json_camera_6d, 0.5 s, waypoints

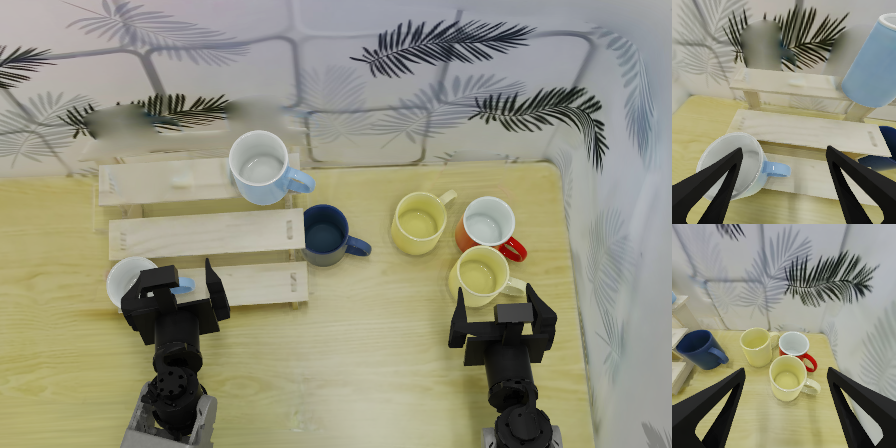R 217 96 1100, -3 -78 62, 100 -5 -2, 89. L -224 69 1128, -15 -70 70, 98 -18 3, 89. Camera 1292, 0 -26 -96
{"right": {"position": [0.217, 0.096, 1.100], "rotation": [-0.043, -0.623, -0.781, 0.999, -0.050, -0.015], "gripper": 0.089}, "left": {"position": [-0.224, 0.069, 1.128], "rotation": [-0.102, -0.693, -0.714, 0.983, -0.180, 0.034], "gripper": 0.089}}

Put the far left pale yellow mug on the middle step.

{"right": {"position": [0.217, 0.096, 1.100], "rotation": [-0.043, -0.623, -0.781, 0.999, -0.050, -0.015], "gripper": 0.089}, "left": {"position": [-0.082, 0.043, 1.152], "rotation": [0.168, -0.651, -0.740, 0.928, 0.358, -0.104], "gripper": 0.090}}
